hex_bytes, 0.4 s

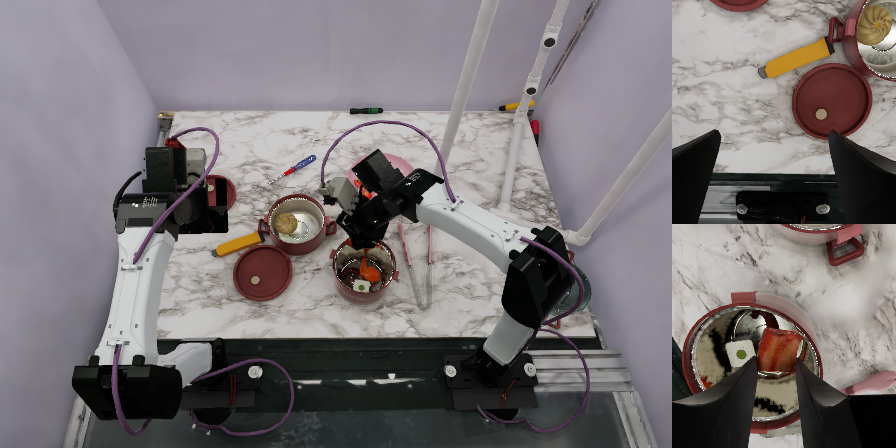R 62 836 432, -50 86 9, 36 11 93, 31. L -265 747 424, -2 82 57, 100 0 3, 86. Camera 972, 1 87 49, 100 -1 0

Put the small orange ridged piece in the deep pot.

7EA6BF8CF8D37C1635B8C800800800800800800000
